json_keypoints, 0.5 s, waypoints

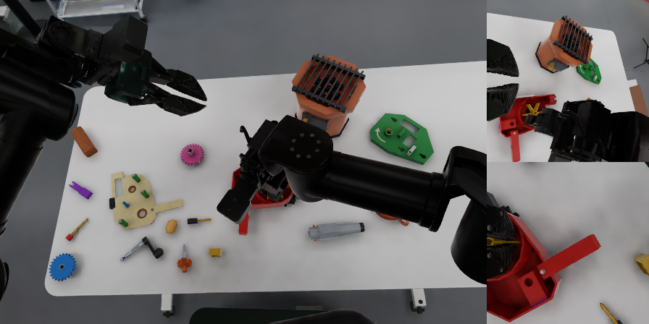R 446 17 46, 3 -1 -100, 55 84 1, 3. L 535 137 301, 10 -68 -73, -97 8 -21, 10. Camera 155 -3 854, 42 9 -90, 3 -100 -9
{"right": {"points": [442.4, 17.2, 165.6, 439.6, 7.0, 45.5, 452.1, 26.2, 45.7]}, "left": {"points": [523.5, 218.6, 387.9, 520.8, 138.5, 297.4, 550.1, 136.0, 303.7]}}

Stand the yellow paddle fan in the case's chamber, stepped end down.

{"right": {"points": [441.9, 17.8, 159.1, 439.9, 8.8, 39.0, 450.8, 25.6, 39.2]}, "left": {"points": [523.5, 218.7, 388.1, 520.9, 138.6, 297.5, 550.3, 136.1, 303.9]}}
